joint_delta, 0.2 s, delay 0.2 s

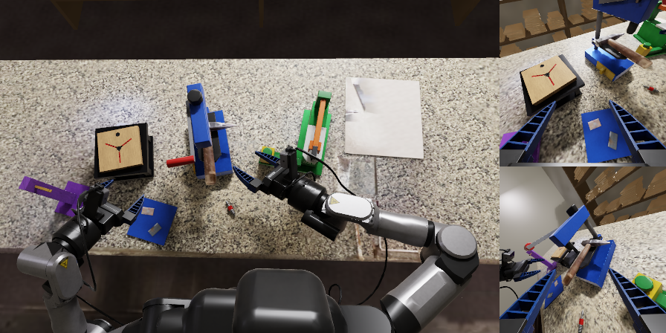R joints -63 -67 66 -127 0 20 22, 428 51 170, 55 81 -20, 61 -55 -57, 102. L joints 18 51 56 -123 -87 -78 -65, 340 408 151, 74 -32 -58, -40 -91 -1, 102. Camera 147 1 1083, 28 5 -96, 2 -100 -4

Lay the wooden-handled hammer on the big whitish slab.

R465493536504485512495500
